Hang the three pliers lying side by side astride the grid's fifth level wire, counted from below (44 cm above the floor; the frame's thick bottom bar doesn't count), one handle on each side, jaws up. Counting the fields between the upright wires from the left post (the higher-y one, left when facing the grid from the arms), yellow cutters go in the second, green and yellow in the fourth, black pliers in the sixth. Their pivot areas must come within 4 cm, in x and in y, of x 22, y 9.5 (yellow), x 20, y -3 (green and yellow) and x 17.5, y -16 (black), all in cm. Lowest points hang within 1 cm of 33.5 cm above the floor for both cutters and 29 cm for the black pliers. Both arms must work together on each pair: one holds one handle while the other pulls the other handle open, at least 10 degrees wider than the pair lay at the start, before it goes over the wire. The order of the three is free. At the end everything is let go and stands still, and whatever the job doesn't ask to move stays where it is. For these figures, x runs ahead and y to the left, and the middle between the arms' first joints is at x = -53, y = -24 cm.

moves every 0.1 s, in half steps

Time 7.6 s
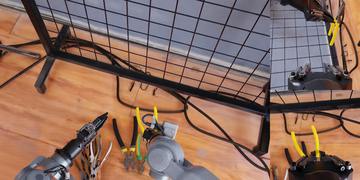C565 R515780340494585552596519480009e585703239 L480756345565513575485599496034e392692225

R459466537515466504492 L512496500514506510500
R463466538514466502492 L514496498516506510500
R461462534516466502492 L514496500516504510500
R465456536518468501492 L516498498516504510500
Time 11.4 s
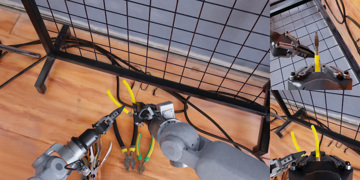C565 R500755353463569562592520532009e601685256 L494753352572504570471592525012e400698236

R504502501497510505492
R509502503495520507492
R513502504493528507492
R515502504491532507492
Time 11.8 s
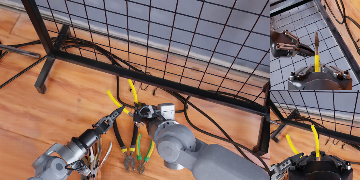C565 R501755353468570564595525520009e599687255 L494753352572504570471592525012e400698236

R509500503495520505492
R507500503495520507492
R512502502491528509492
R509500503493520507492
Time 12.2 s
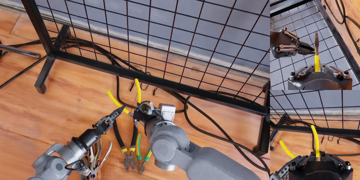C565 R504756354477573565595530501009e595691253 L494753352572504570471592525012e400698236

R506500501495516505492
R510502500495522505492
R506500501497514505492e480518489
Re491510491
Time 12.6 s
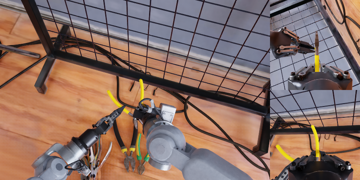C565 R505756353482574564594533489009e592694251 L494753352572504570471592525012e400698236

hold
hold
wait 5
R500498502500500500520
R500500502500500500520
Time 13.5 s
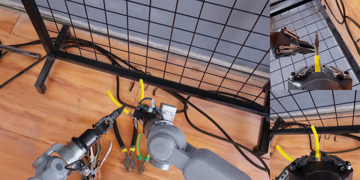C565 R505756353482574564594533488011e591695251 L494753352572504570471592525012e400698236

R498500500500500500516
R498502498500500500505
hold
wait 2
R503482481
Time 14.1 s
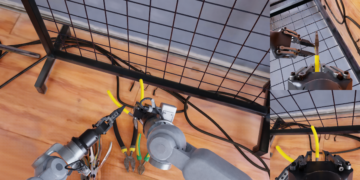C565 R505756353481574565594533488027e592695250 L494753352572504570471592525012e400698236

R509462464
R520474446495506495500 L481478511495496493490
R527496439490510489500 L465458523488494488490
R523506440491510491500 L461450526490494487490
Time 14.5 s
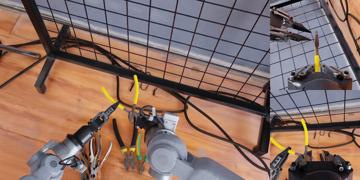C565 R508752345486577563594530484027e594695247 L490750354570504571475595519012e398696235

R515526451491510491500 L463444526492492485490
R512548458490510489500e474524478 L463448524489492483490
R506558461490510489500e468526477 L459446526489492483490
R504538473493508495500 L474462518495496491490
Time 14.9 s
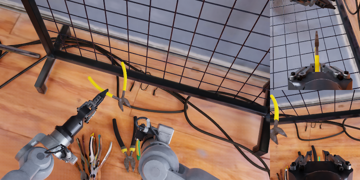C565 R510760335496581558594522476027e590699243 L481739360565502576485598510012e393693233

R504538483493506495500 L476462516494496489490
R505550481493508493500 L467456521491494483490
R504562473491510491500 L458444529491494483490
R503542477493506493500 L474462518495496491490
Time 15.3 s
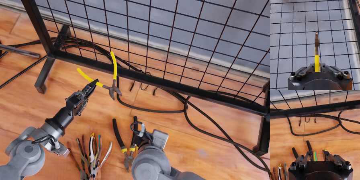C565 R511770332502584555594517470028e585701242 L473730366562500578495600504012e390691232

R503538481495504495500 L476464516495496491490
R505548481495506493500 L468458519492494485490
R504560473493508491500 L458444527491492483490
R501538482495506495500 L476462516496496488490
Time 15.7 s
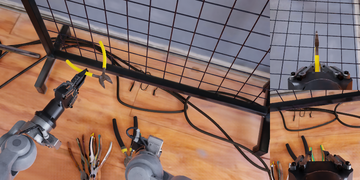C565 R511778328507585552593513466028e581703241 L466722370558499581505600498012e387688231

R502534484493506495500 L478464515497498490490
R504542483493506495500 L467458521492494485490
R503550477493508493500 L456442529491492483490
R503534481495506495500 L478462515496498488490
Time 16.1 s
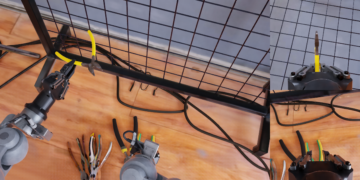C565 R511786325512587548592509462028e577705241 L459714375554498584516598493012e385686231

R502530484495504495500 L476462516496498488490
R506538483495506495500 L465458523491494483490
R505546479495506493500 L456442529493492483490
R502530486497504494500 L478462515497496490490
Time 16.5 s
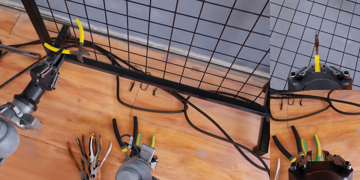C565 R511793323517588545591504458028e573706241 L452706379550496586527596489012e384685231

R500522488497502496500 L478464515497498490490
R500522488495504497500 L467458521493496483490
R502526488495504497500 L459448526496494484490
R500518490 L476460518499496490490
